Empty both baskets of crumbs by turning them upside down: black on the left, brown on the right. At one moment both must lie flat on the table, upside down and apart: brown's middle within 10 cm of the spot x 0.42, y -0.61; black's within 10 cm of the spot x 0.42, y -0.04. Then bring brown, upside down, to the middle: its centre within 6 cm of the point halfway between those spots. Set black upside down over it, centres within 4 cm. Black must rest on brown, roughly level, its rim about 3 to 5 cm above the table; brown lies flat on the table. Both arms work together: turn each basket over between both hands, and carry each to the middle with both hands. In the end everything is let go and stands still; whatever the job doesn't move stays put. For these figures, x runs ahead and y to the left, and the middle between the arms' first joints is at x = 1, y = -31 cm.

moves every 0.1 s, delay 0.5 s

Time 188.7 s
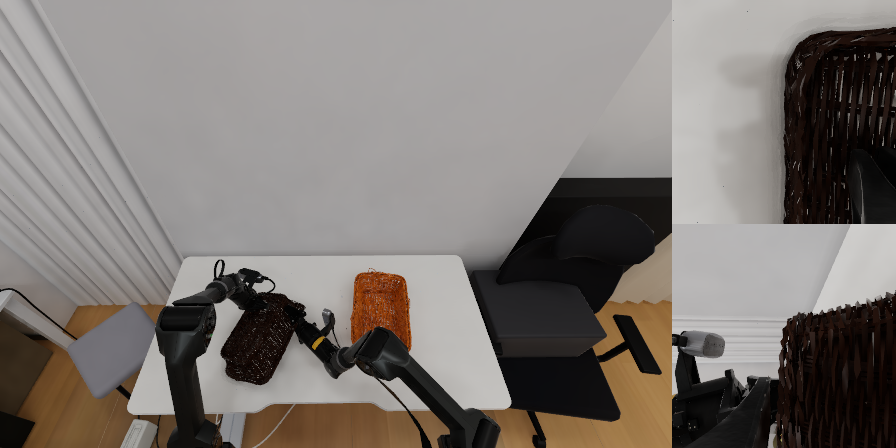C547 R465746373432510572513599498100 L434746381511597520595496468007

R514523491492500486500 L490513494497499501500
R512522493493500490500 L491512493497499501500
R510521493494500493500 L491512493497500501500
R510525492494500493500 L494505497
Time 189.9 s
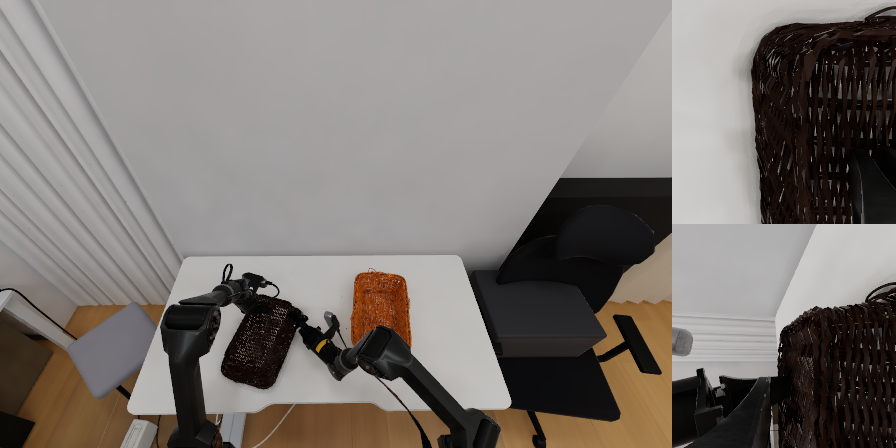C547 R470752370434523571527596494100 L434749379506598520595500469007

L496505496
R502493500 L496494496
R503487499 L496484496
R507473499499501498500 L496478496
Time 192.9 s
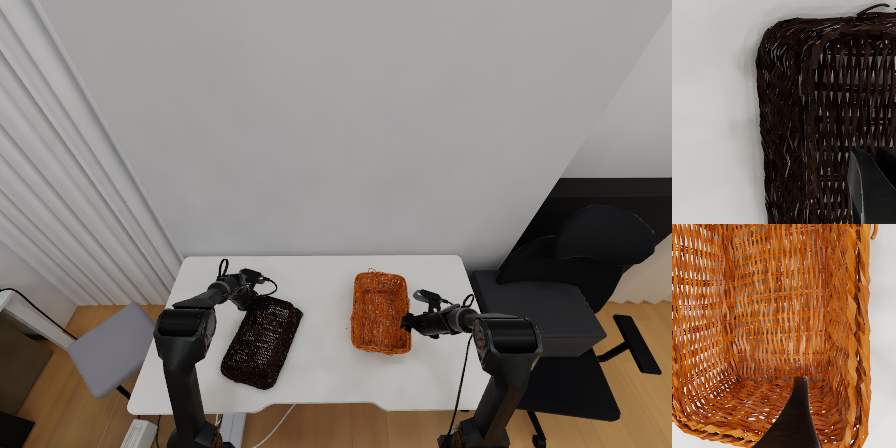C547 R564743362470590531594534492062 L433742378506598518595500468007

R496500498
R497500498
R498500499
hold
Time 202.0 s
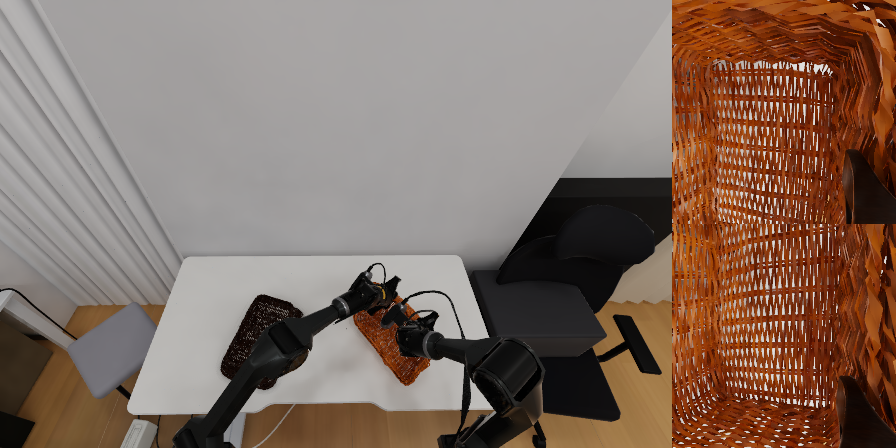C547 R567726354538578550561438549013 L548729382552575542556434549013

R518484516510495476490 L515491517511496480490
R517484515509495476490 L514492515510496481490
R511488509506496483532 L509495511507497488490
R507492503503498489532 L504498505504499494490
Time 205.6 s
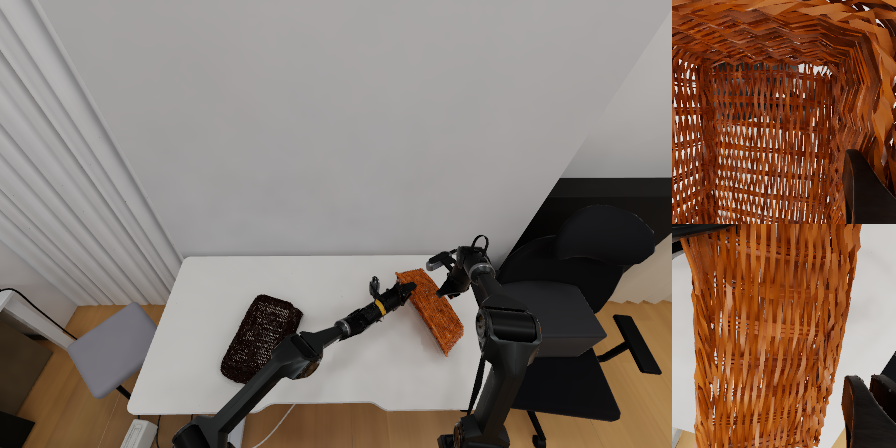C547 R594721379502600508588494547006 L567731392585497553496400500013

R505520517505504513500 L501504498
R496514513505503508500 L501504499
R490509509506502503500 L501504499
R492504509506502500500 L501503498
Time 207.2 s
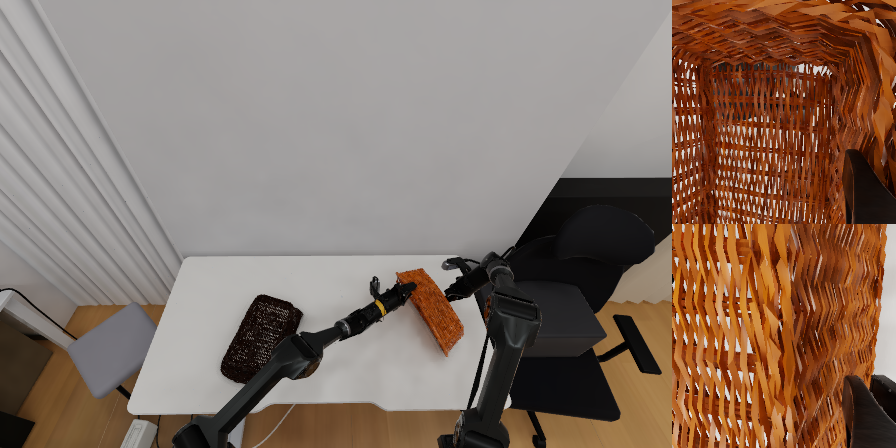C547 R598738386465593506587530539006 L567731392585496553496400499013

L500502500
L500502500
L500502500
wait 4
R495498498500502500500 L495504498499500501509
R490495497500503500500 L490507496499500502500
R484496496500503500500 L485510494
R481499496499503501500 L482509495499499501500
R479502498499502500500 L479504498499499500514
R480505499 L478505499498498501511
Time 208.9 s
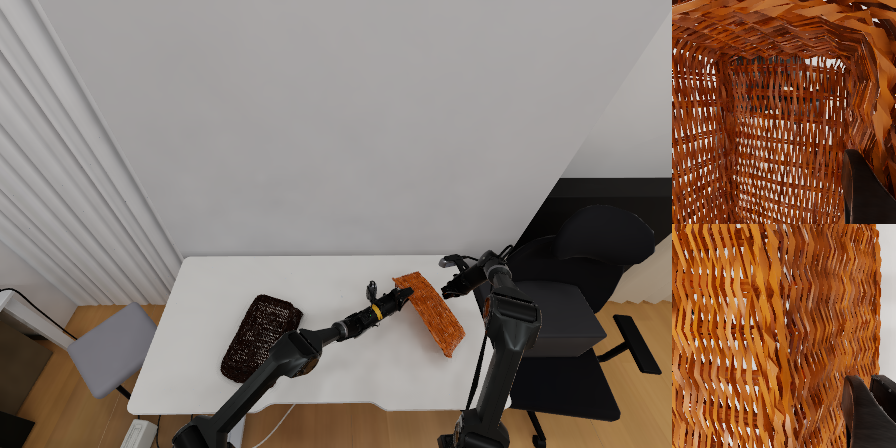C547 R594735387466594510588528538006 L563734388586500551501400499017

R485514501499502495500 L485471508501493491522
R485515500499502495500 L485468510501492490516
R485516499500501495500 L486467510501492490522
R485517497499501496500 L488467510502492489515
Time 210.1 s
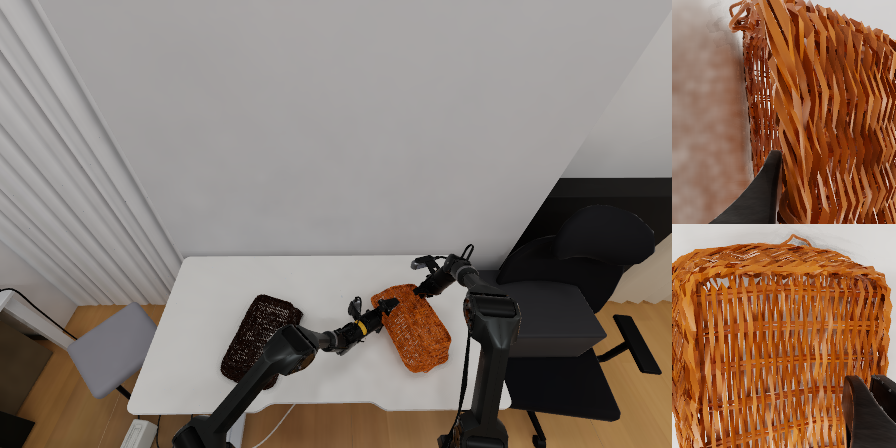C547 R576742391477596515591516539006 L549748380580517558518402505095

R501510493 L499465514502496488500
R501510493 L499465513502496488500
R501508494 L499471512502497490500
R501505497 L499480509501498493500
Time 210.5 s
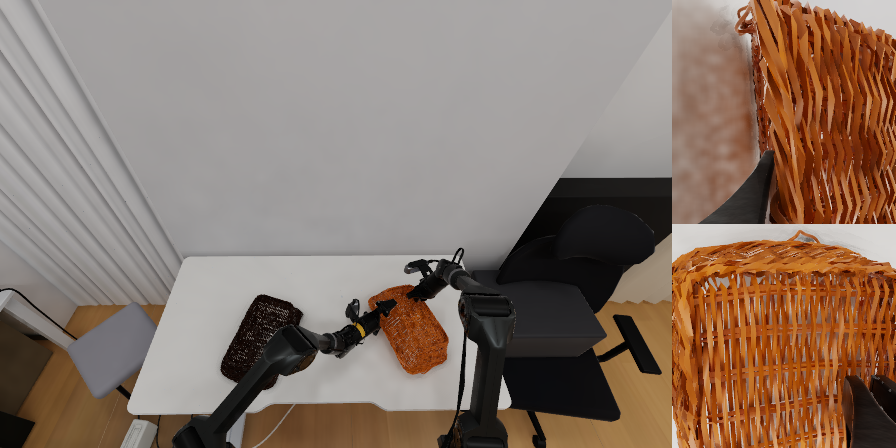C547 R573745390478596516591514539006 L547749380579518559519402505099

R500504497 L499486507501498495500
R500504497 L500488506502499496500
R499504496 L500489504502499497500
R499504496 L501491502
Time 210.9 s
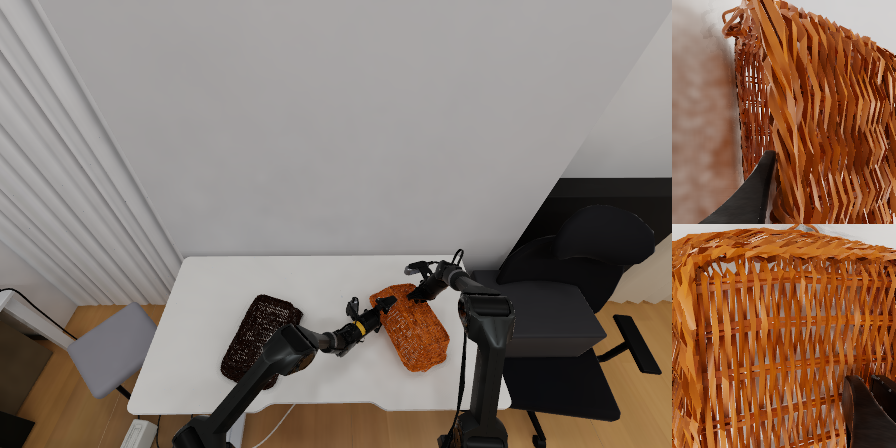C547 R573746389479597516591514538006 L547745381578514561514401505100

R499504495 L501494501
R500504496 L501495500
R500504496 L501496500
R499504496 L501497500
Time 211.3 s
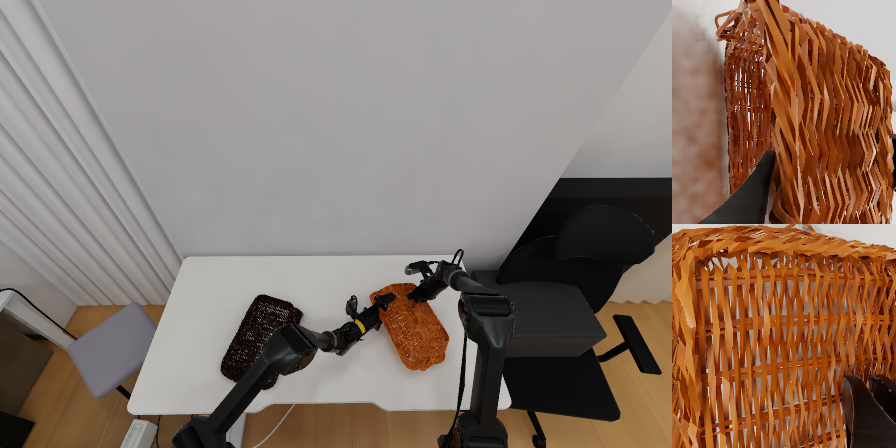C547 R573746390480596517592513538006 L547743383577511562510401506100

R499504496
R499504495
R499505495
R499505495
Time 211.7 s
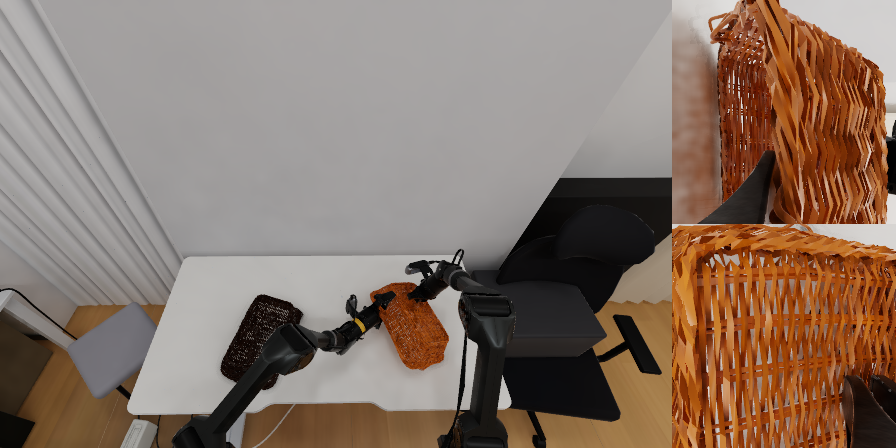C547 R574746390480596517592513538006 L547742383577510563509400505100

R502506496498501500500
R504508497498503500500 L501501499
R503508497498503500500 L497501498
R500508495497502500500 L494503497
R498508495 L490505495499500502500
R498508494 L486509494499500503500
R496508494498500500500 L482514493498499504500
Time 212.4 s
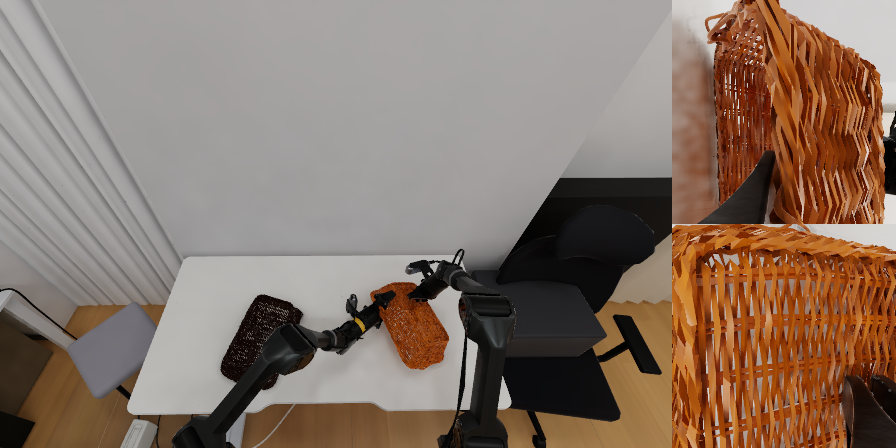C547 R574746390480596517592512537006 L547742383577509563508400504100

R496507494 L480517493497499505500
R493509492498499498500 L480525493497498506500
R491510491498500497500 L482530494496496508500
R489512491499500497500 L483536495496495509500
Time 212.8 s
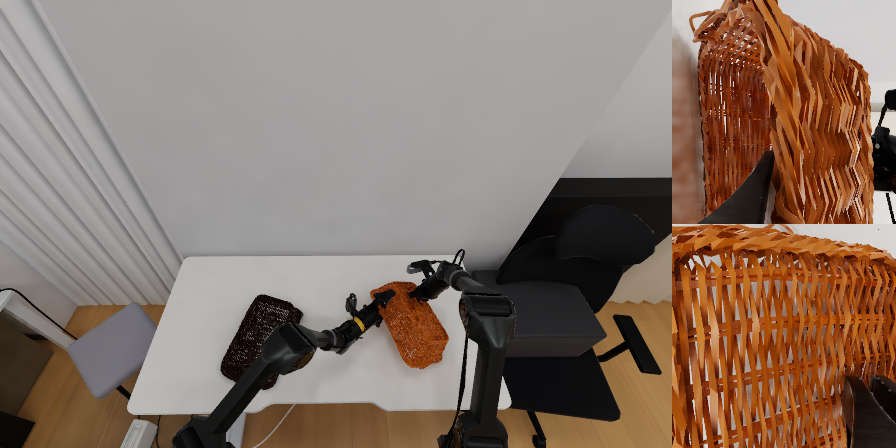C547 R575746391481596518593512534006 L546739383577506563506400503100

R488513490499500496500 L482540496495494509500
R488515490499499496500 L484543495495496509500
R488516489498499495500 L485547494495498509500
R488517489499500495500 L485549493494499510500
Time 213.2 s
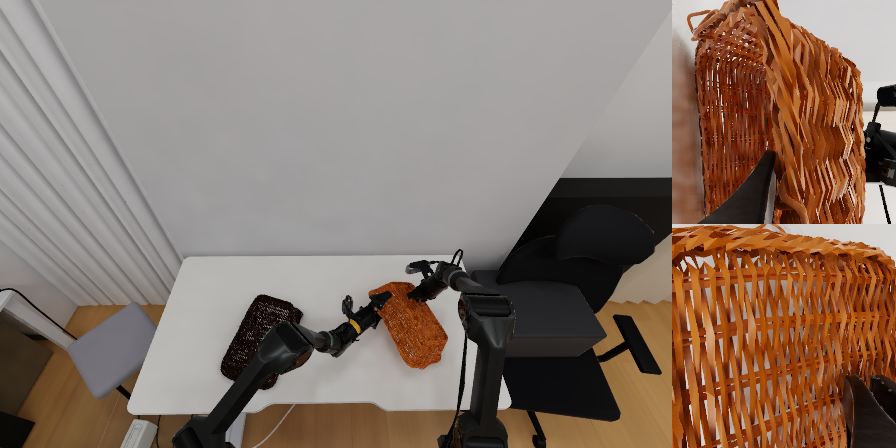C547 R574746390482597519593511534006 L543738381577506563507400502100

R488518489499500494500 L485550492494500510500
R494517491499500496500 L481541490494500509500
R499515493498500498500 L478533489495500508500
R503513494 L476525489495500508500
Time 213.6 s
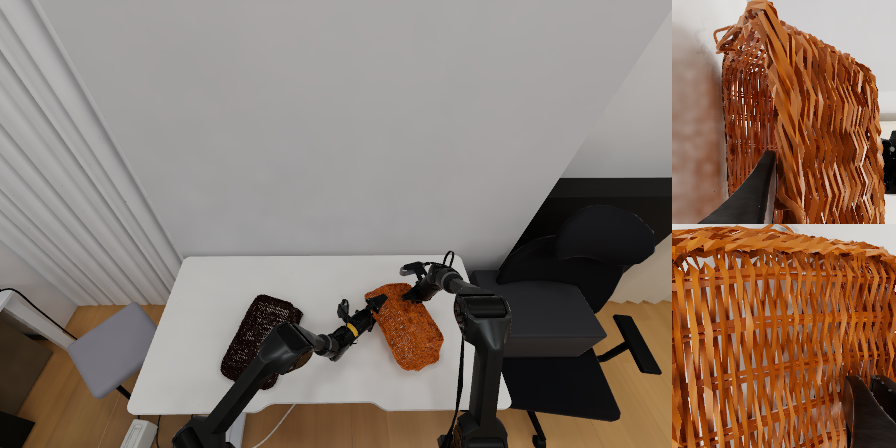C547 R570747389486597520594507534006 L539743381573510567511401503100

R505511495 L477520489495500509500
R506510495 L478517490494500512500
R506509495 L480516490494500514500
R506509495 L485516492495500512500
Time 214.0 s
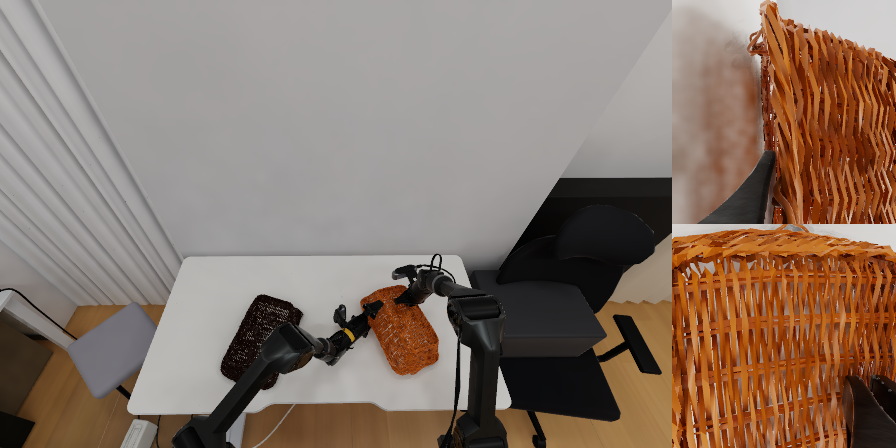C547 R565748388490597522594502535006 L536752379572516567516402506100

R505508495 L489518493495500508500
R505503499 L490527491493501508500
R504503499 L488533490492500508500
R504503499 L488534490492500508500
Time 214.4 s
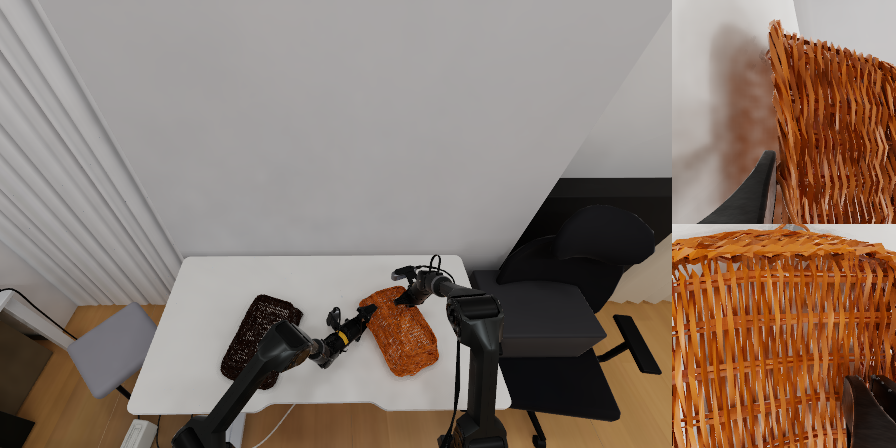C547 R565750387490597521594502535006 L530753377571523567523403509100

R505503499 L489533491492500508500
R505503499 L491528492493500507500
R504503499 L494521494495500505500
R504503499 L496513496497500502500
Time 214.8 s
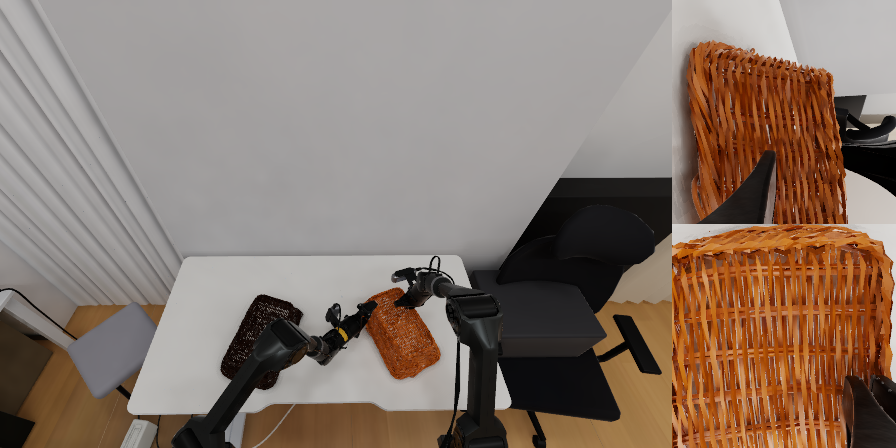C547 R565751386491598520594502535006 L530749378570522568524403506100

R504503499 L499505498
R505503499
R504503499
R505503499
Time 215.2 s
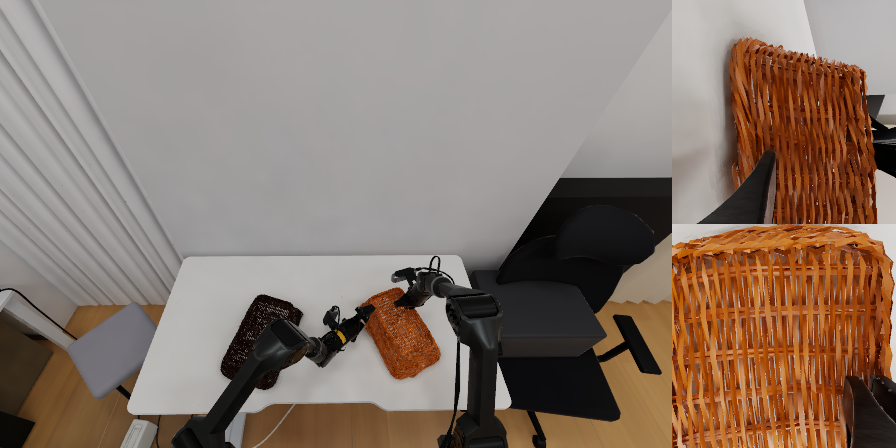C547 R565751386491598520594502535006 L528754376569529566529405511100

R505493499 L499493500
R504484499 L497488499
R505474498499500501500 L499475499500500501500
R506463499499500502500 L503461501499500502500
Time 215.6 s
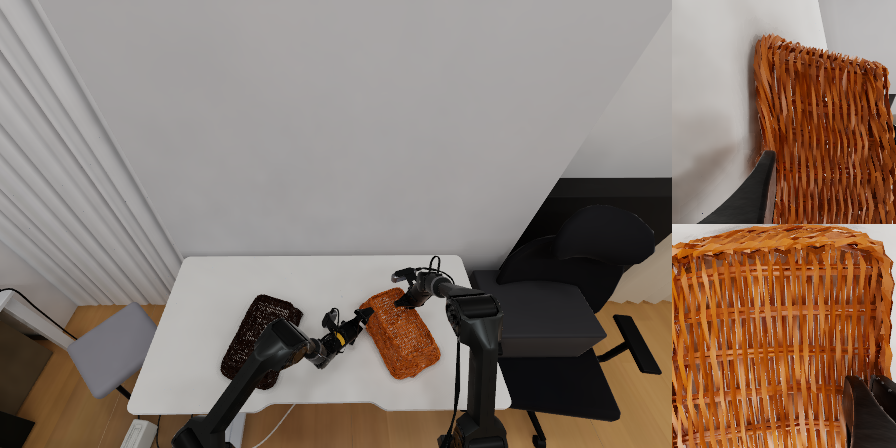C547 R565751386491598520594502535006 L527757375569531566531406513100

R508464502499500507505 L510466499496500509482
R509470505499500511505 L516476494492500515482
R509479506499500515511 L520488490489502518474
R509484505499500517508 L522491490487503518482
R509488505499499518511 L521491491487506517476
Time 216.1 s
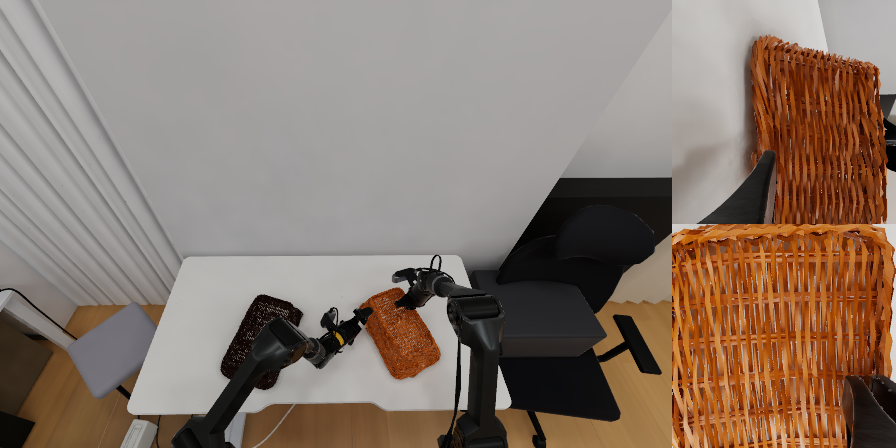C547 R566749384491598516594503535006 L526753375568533565532406514100

R509493503498499518508 L519492491486509516483
R508495502499499518509 L518492490486511514479
R508495502500499519506 L517491489486512514486
R508495503501499518505 L514491490487512512490
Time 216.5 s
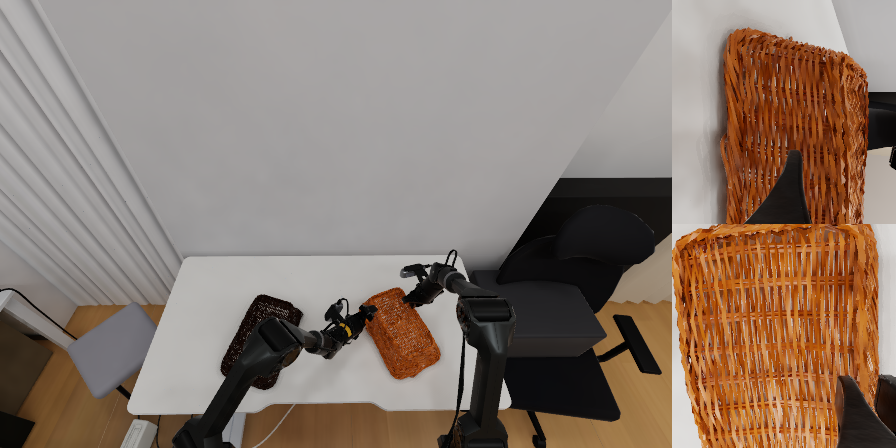C547 R569743383480597512593515534016 L530747373562550561547415523070

R508495504501499517500 L512491491488513512495
R508494504502499515500 L509494491489512510500
R507494504502499514500 L507498491489510508500
R505492505503499509500 L504499494493506505500
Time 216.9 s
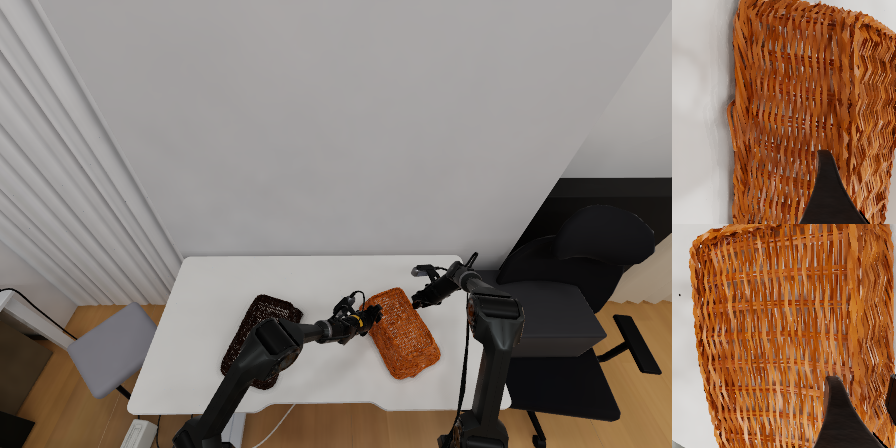C547 R572744382461592507588535532028 L535746371555570545563429532041

R502491506503499505500 L502498497496503502500
R501490507504499503500 L502497499
R501490508504499502500 L503496501
R502490508504500501500 L503496501
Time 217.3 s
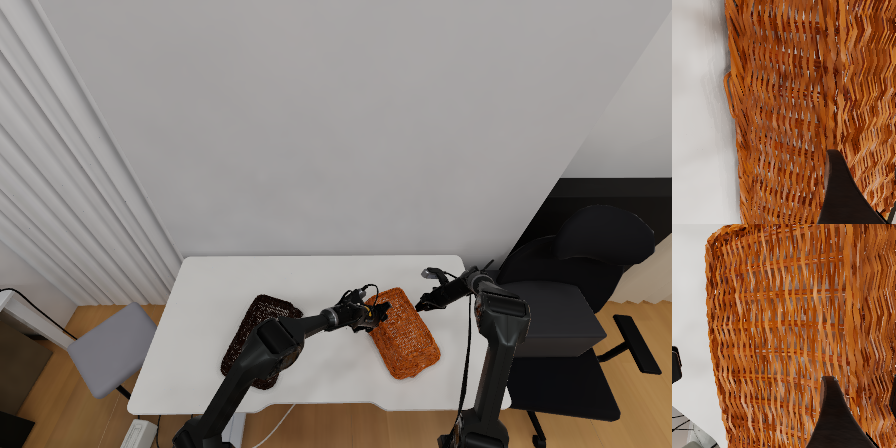C547 R575745381445584504581551530032 L539743368551582528575442531033

R502490508504500501500 L503495501
R502492506503500501500 L502496501
R501493505 L502497501
R501495503 L501498501
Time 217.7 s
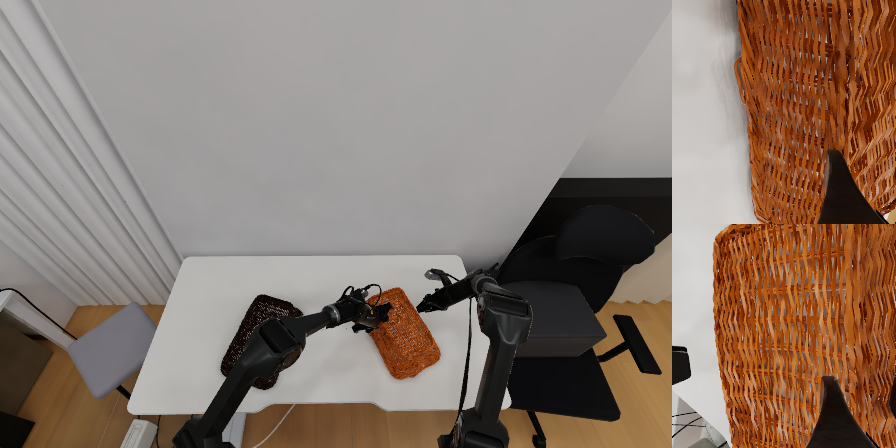C547 R575746380441581503578556530032 L539744367548585522579447532033

R500496501
R500498501
hold
hold
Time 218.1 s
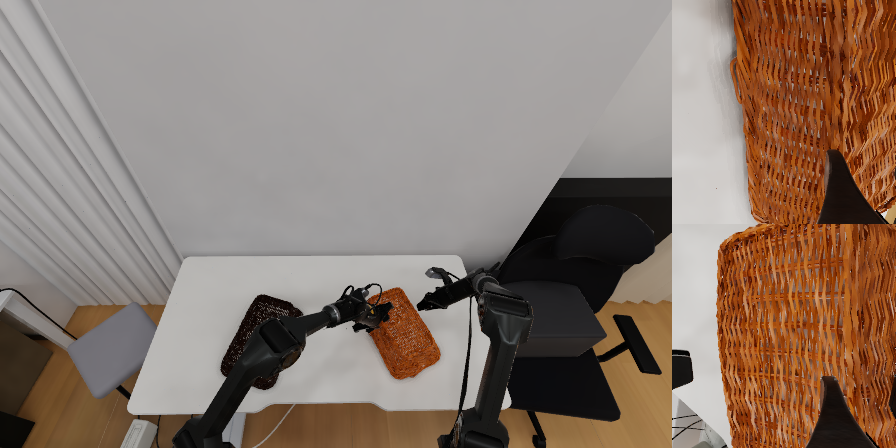C547 R576745381440580505577556531032 L539743367549584522578446531033

hold
R497509499 L503509500
R495518498500498500500 L505517500500499500500
R492524497 L508522501
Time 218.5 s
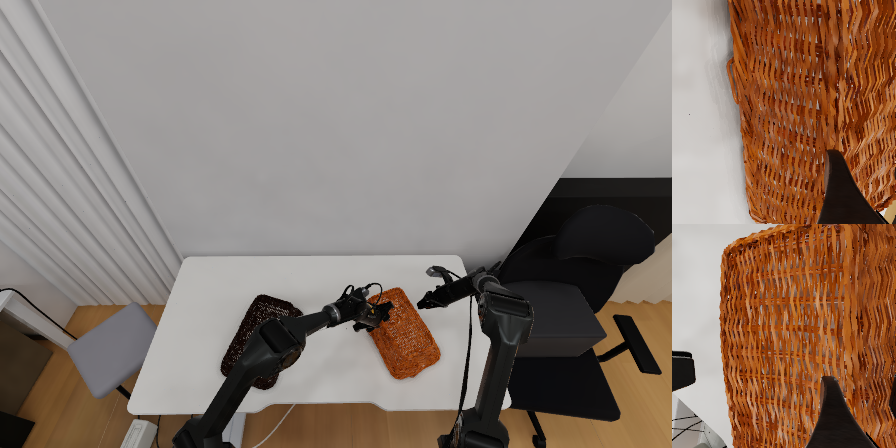C547 R576744382440580506577556532032 L539743367549584522578446531033

R489529495 L511522503
R487527493 L514517504
R485524492 L516511504
R484517490497499500500 L516502504503499497500
R483512488497499501500 L516494503503500497500
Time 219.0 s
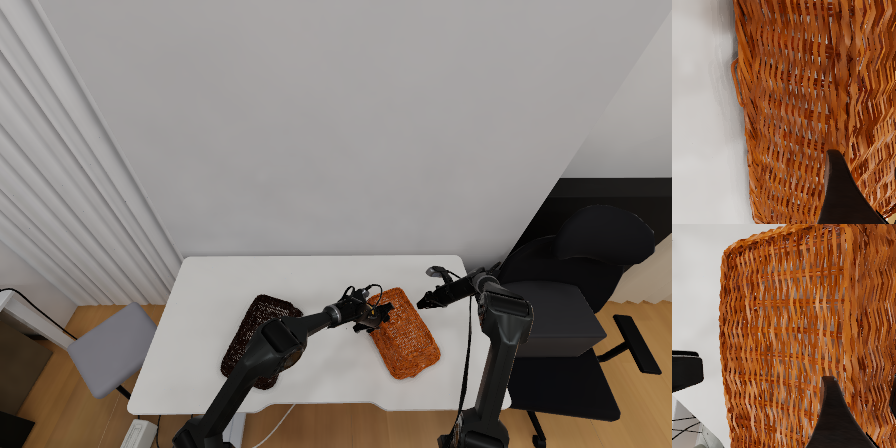C547 R576745382440579506576555533032 L540746368548585521579447532033

R482508486496498502500 L516490502503500497500
R479507483494497503500 L517487503504500496500
R475506479493495505500 L519482503506500494500
R471505476491494506500 L522477504507500492500
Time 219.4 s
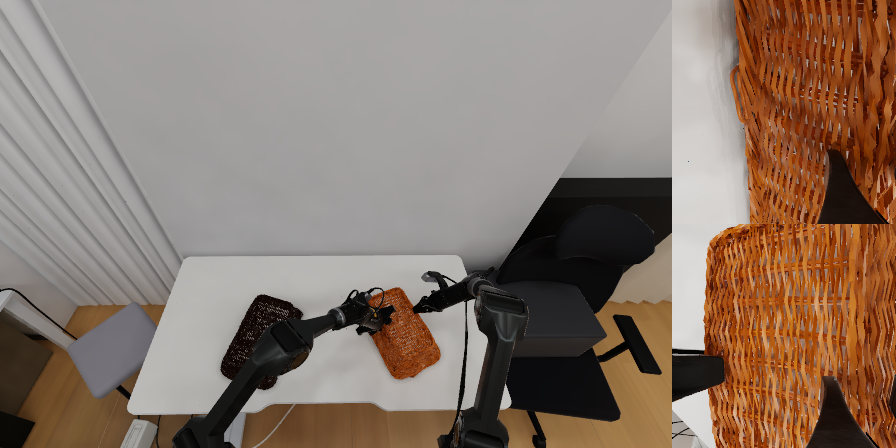C547 R573751381439579506576555533032 L543752369549585522578447533033

R468504473490493507500 L525472505508500491500
R464503470489492508500 L527467506509499489500
R464495471489492508500 L526460506509499489500
R464488473490492508500 L525453506509500489500
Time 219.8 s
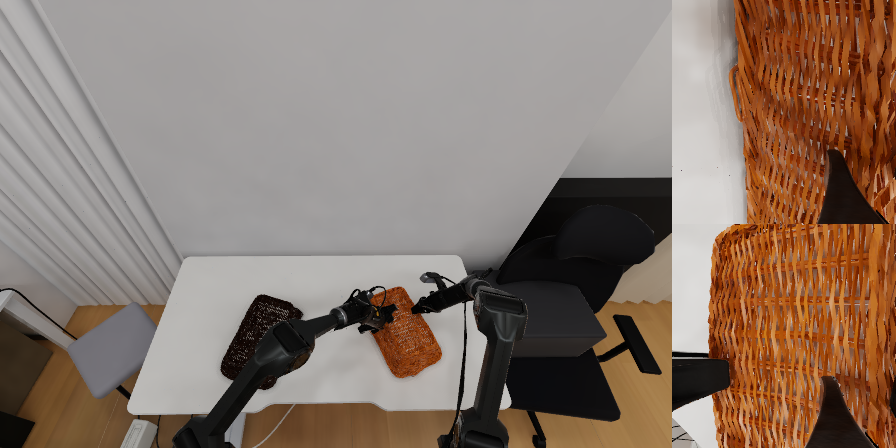C547 R572751382440580508577555533032 L544752370548585522578447533033

R458482474490494508500 L518448507509501490500
R454478474490495508500 L512445508509502490500
R446481475490496508500 L502449510509504491500
R441485476490497508500 L496455511509504492500
R436491477490498508500 L490462511508505493500
R433494478491499508500 L488467511508506493500
R431496480492501507500 L485472511508507494500
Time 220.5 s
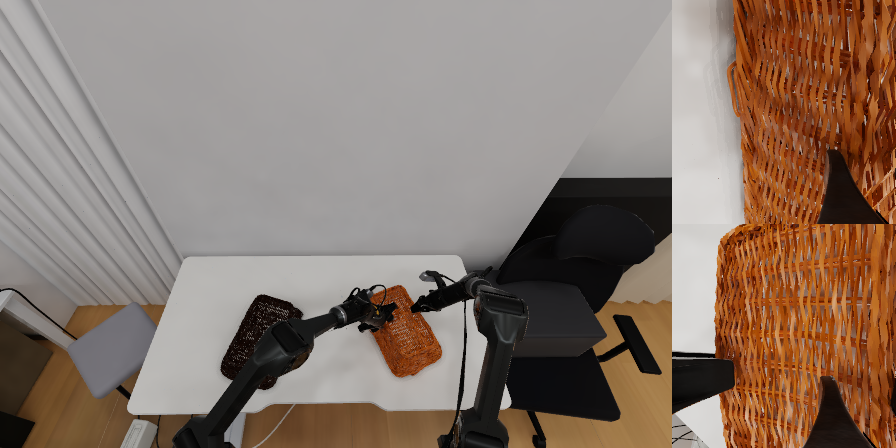C547 R571748381440580508577554533033 L543749370548585522578447532034

R430497481492501507500 L484475510507508494500
R427497482493502507500 L482477508506509495500
R425496482493502507500 L480478507505510495500
R421495482493503507500 L476480505504511495500
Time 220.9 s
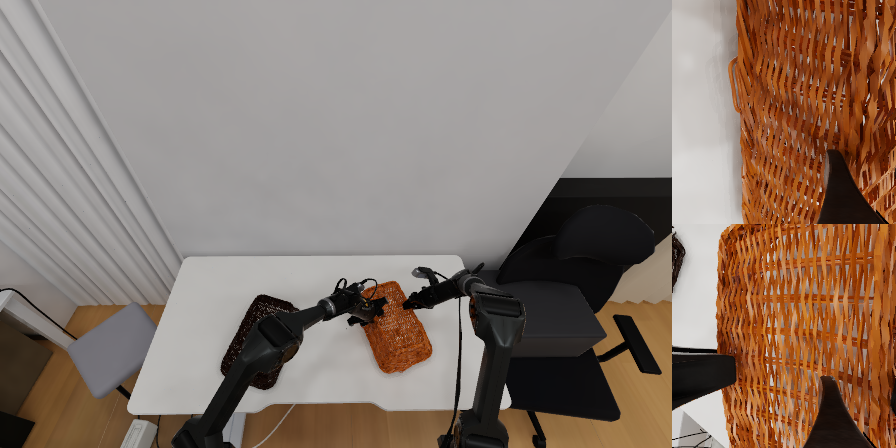C547 R562743381441580510578555529033 L534745372549585519580447528034

R418495483493504506500 L473482504503513496500
R419498483494504506500 L476487502502513496500
R422501483494504506500 L480491499502513496500
R433507483495501506500 L491497495501511495500
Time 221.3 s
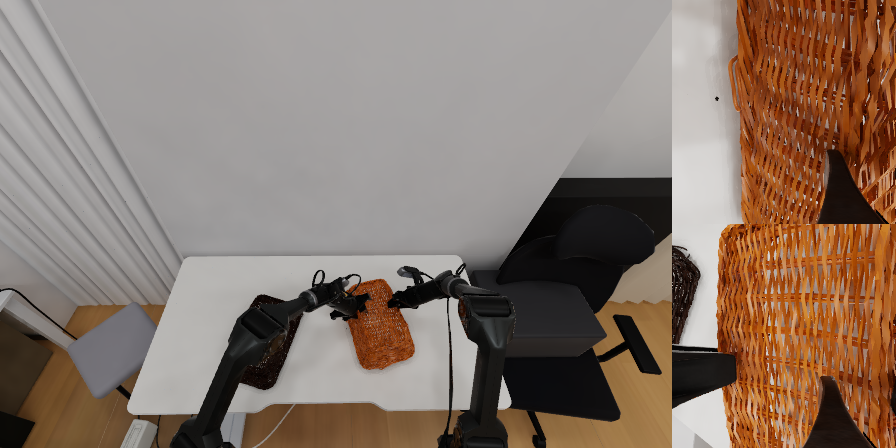C547 R549743382441580515580555523033 L520744376551585515582447521034

R442514482494500507500 L501502493500510495500
R454517481494497506500 L513505490499507495500
R461517482496495506500 L520507487498506495500
R471510486498495504500 L520503488498504496500
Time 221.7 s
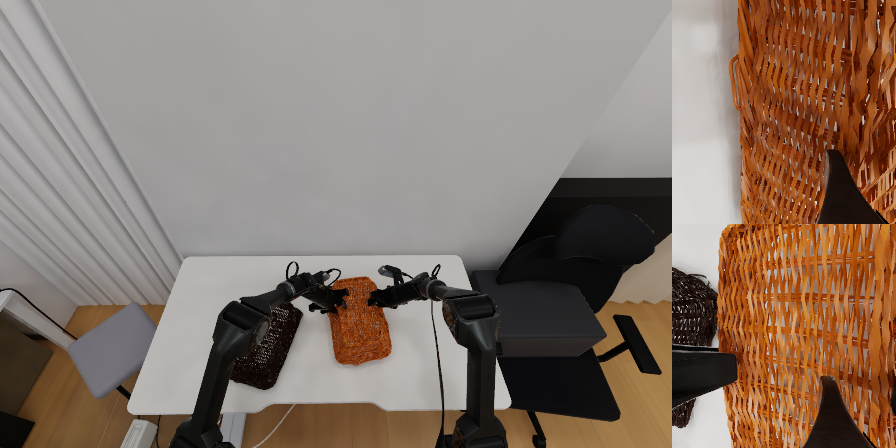C547 R532743384443580521582555515033 L503745381552585510584447512034

R479505490499496503500 L517499491499502497500
R484502491498497502500 L512501492
R489504493498498500500 L508503493498501499500
R495504495499499500500 L503504493498500500500
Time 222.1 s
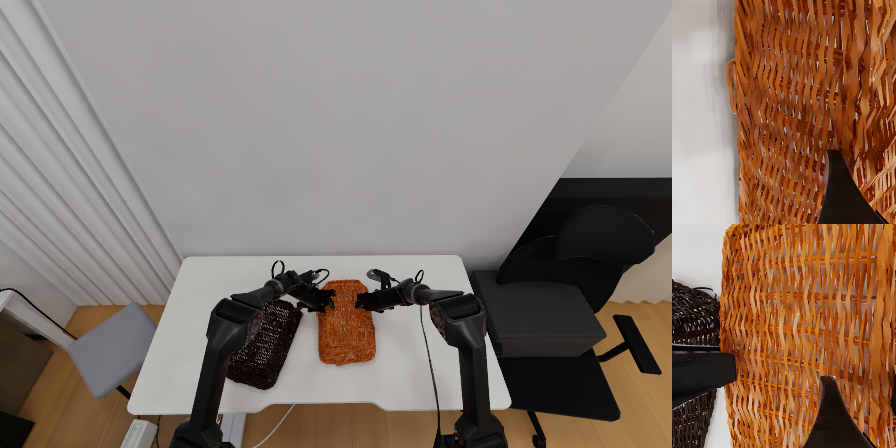C547 R524748384444579523582556507033 L495749383553585508585447506034

R500504497499500499500 L498504494
R507494497 L492495493
R514485498 L485485493
R511472495 L477471492
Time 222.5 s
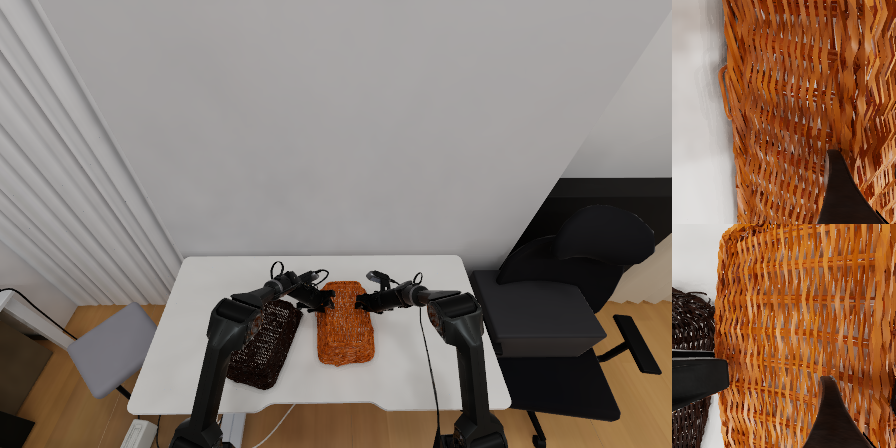C547 R524750384444579525583556507033 L495750383554584508584446505034

R509465493497501498500 L471459493499501501500
R486473486494502497500 L458467492500503501500
R465484481491503497500 L447479490500505501500
R447493479491503497500 L439492488501507501500
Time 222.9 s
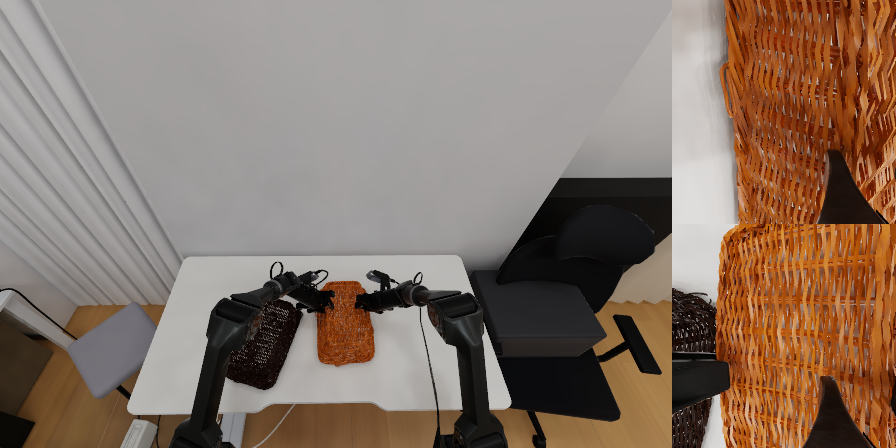C547 R524749385444579525582556507033 L494749382554584507584446505033

R438495479492504497500 L437498487501508502500
R437499480494505498500 L438501486502508501500
R437503481495507498500 L438503485502508501500
R437508480495507498500 L438505484503508500500
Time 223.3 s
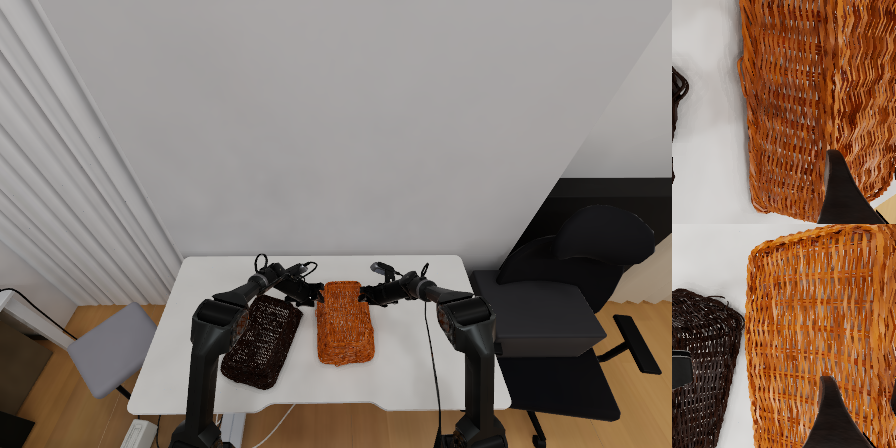C547 R525738384445580524583555504033 L484737382555583507583445504033

R435510478496508499500 L439505483504508500500
R436510478497508500500 L440507482504508500500
R438510478498508501500 L443508482504508500500
R443510479499508502500 L448509482504507500500
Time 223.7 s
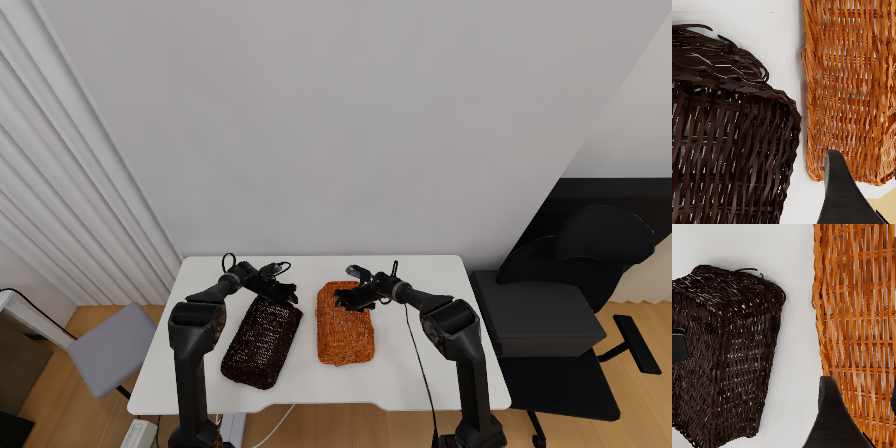C547 R504735376447583518584554497033 L462736380555584506584446497033

R446509481500508503500 L453511482504506500500
R453508483501507503500 L460513482502506499500
R458507484501506503500 L466514481501505499500
R473505491501504503500 L481511485500504499500
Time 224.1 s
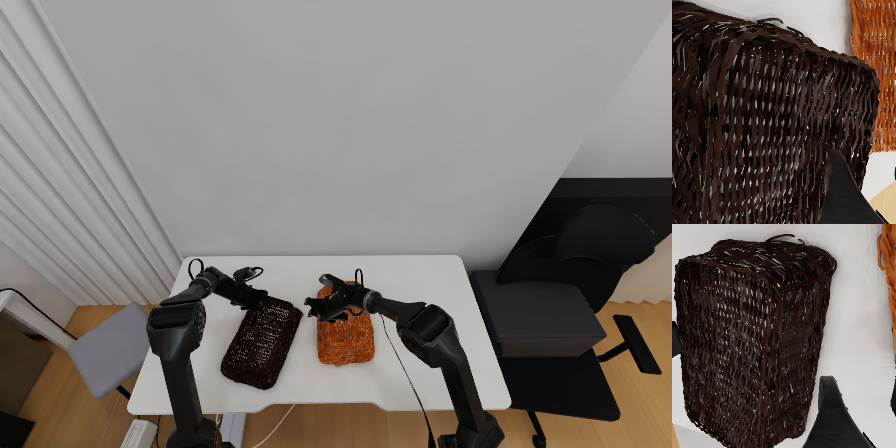C547 R483737368449585516584553488033 L441737377555583508583446488033

R486504497502502502500 L493506489499503499500
R494503501 L501504491498502499500
R496502502 L504504491497502498500
R497503503 L504504492497502498500
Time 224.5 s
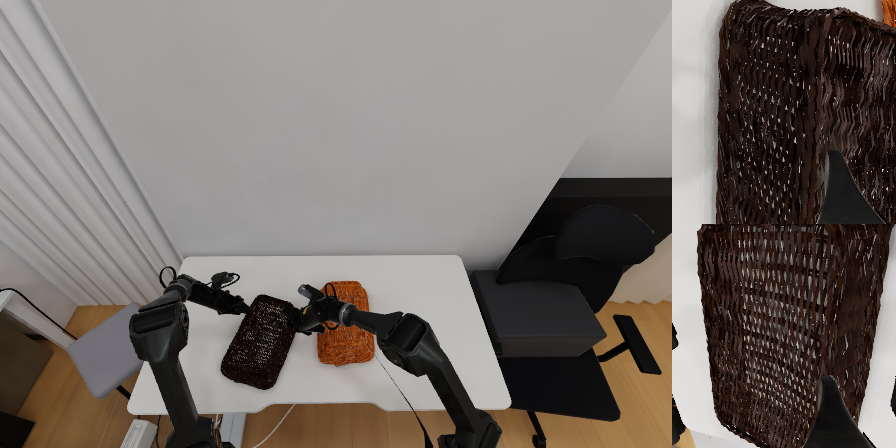C547 R466739361449584519582554480033 L424740374555583511583447481033

R497503503 L505504492497502499500
R498502502 L504503493
R498501500 L502502495
R498500499 L501501498
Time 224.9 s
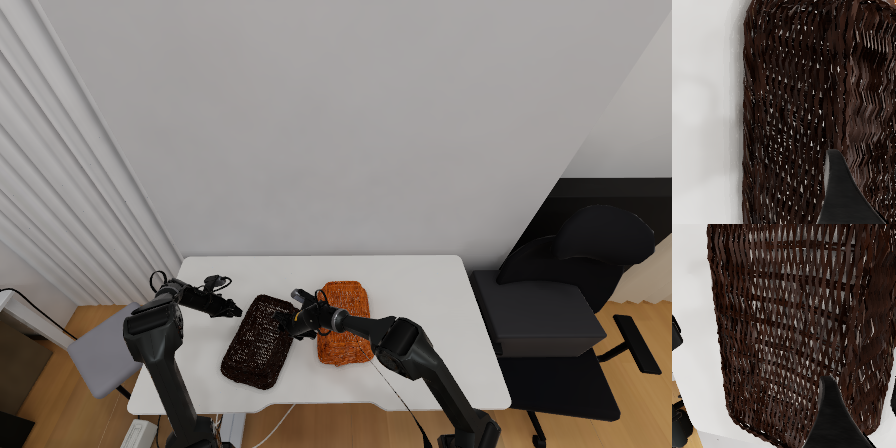C547 R462740358449584520581555479033 L419741373555583512583448478033

R498500499
hold
hold
hold
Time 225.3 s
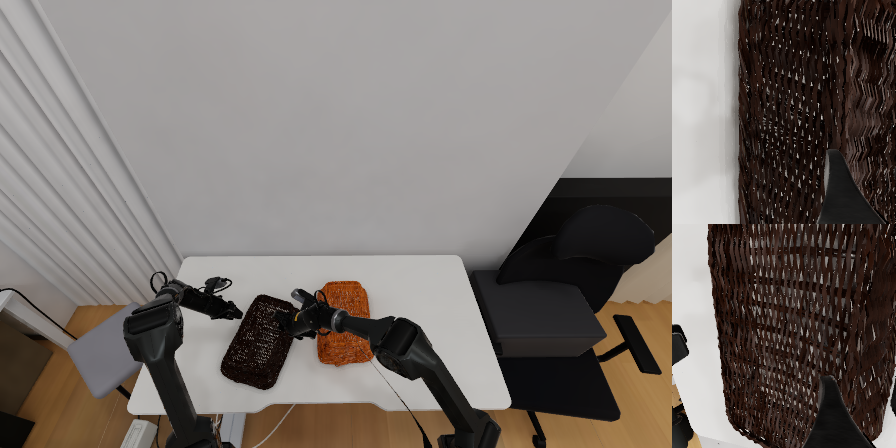C547 R462741359449583521581555479033 L420742371556582509582447478033

hold
R498508500498499500500 L503507500
R495516500496498501500 L506515500
R492521501497498500500 L508521499
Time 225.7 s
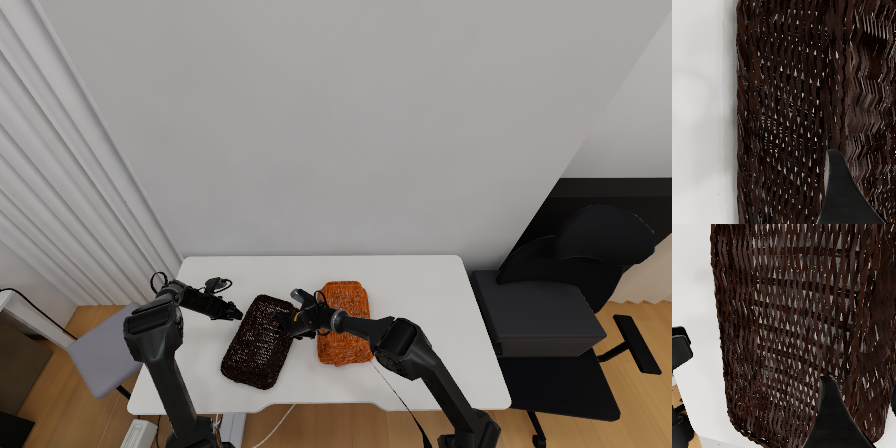C547 R461741359448583522580556479033 L420742370556582509582446478033

R492524501 L510524500
R491519503 L511520500
R490513504 L512515500
R488502504500500501500 L513508499501500499500
R488494503501500502500 L515503497500501497500
R487489503502500504500 L520500492498503495500
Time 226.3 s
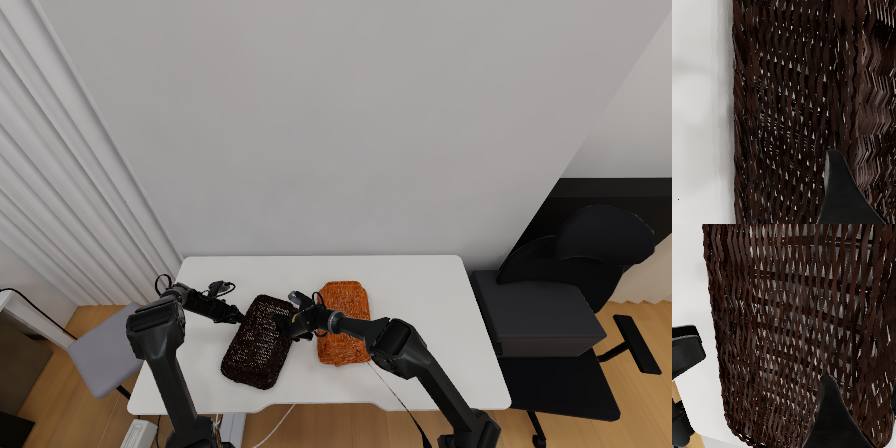C547 R458745359447583519580556479033 L422746369557582506581446478033

R484484503503501506500 L525498488496504493500
R481479504505501508500 L529496485495505492500
R478473505506501509500 L533494483494506491500
R480465506506501509500 L534486484494505491500
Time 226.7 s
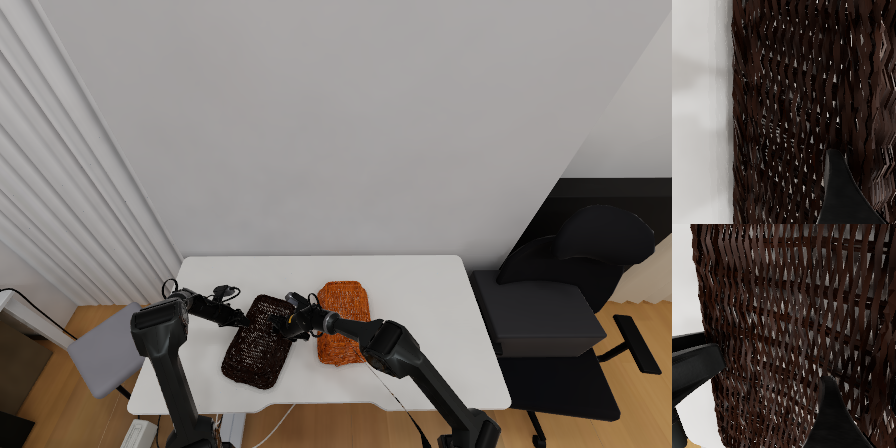C547 R456749361448583519581556479033 L424751369555583508582447478033

R482458506506501510500 L535479486494505491500
R485449506506500510500 L537470486494505491500
R487440508507500510500 L537463487495505491500
R492435508507499509500 L541456487495504491500
R495433508506499509500 L543453486494504491500
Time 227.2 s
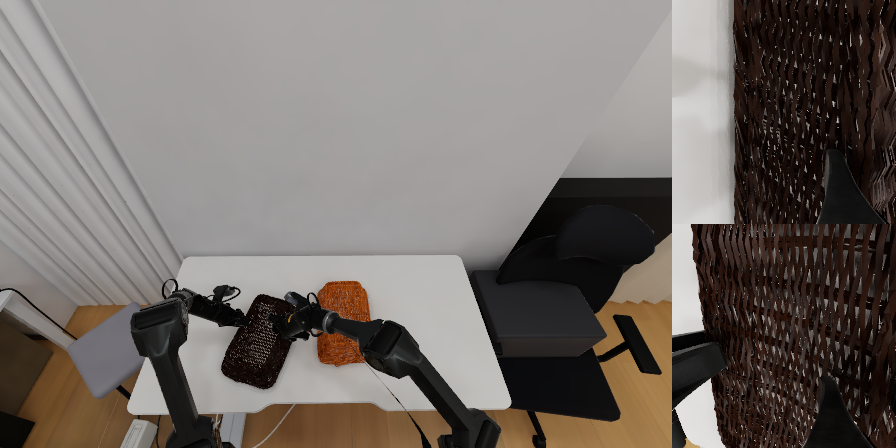C547 R456749361448584518581555479033 L424751369555583509582448478033

R503433509506498508500 L549451487494504491500
R508433509506497508500 L554450486493504491500
R516437511506496508500 L562451489494503491500
R523441513506496508500 L568452492494502492500
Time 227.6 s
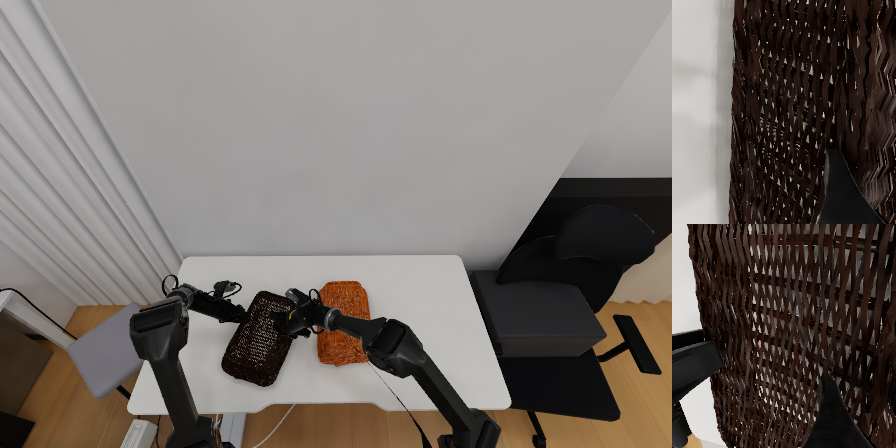C547 R457744362448584518581555479033 L426744370554583510583449478033

R529449514506495507500 L573457495495501492500
R532456514505494507500 L576461496496500492500
R533466514505493507500 L578470498497499493500
R535475514504493507500 L579476500498498493500
